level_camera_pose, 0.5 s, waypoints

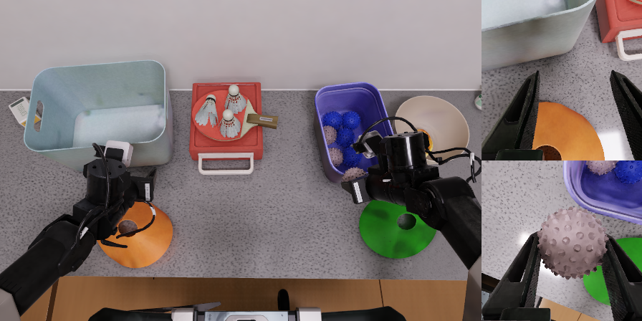R 247 683 215, -22 90 39, 93 7 35, 46. L -223 667 233, 8 69 72, 99 1 -11, 64. Camera 873, 0 93 36, 100 0 0
R562671304478590539593507535046 L444667308508569572599501489064

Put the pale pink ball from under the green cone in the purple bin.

R568685328477593528595515526030 L476668332529570566592500460050
